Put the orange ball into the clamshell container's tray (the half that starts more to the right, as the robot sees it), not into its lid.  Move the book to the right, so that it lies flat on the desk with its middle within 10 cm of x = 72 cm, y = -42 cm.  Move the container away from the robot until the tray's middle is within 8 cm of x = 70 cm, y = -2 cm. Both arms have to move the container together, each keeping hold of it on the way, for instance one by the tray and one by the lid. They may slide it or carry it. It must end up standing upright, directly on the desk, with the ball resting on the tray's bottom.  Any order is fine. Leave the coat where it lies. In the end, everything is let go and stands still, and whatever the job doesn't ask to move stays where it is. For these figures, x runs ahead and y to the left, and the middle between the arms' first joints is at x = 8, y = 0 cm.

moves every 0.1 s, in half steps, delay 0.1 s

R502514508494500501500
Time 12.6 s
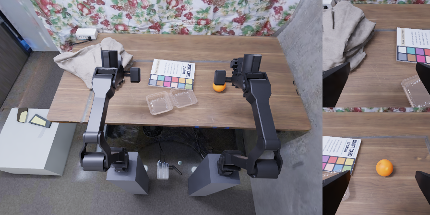C561 R575666387502566575600501496086 L451666393503567574600500496087

R504530516487500501500
R509554532478502501500
R512572542470502500500
R514592554460504502500
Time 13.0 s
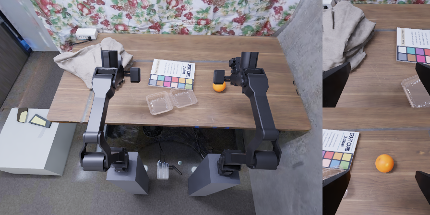C561 R576674392502574567600502495086 L451666393503567574600500496086

R515602560455504502500
R516608562454504503500
R518608561455502502500
R516590553460502502500
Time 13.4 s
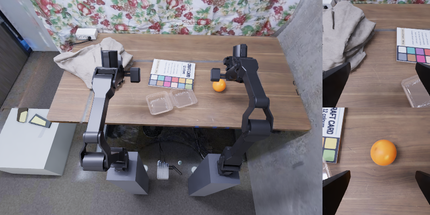C561 R579695403502591541600502492086 L451666393503567574600500496086

R514576545466504501500
R509550532478502501500
R505534520485500502500
R501512511
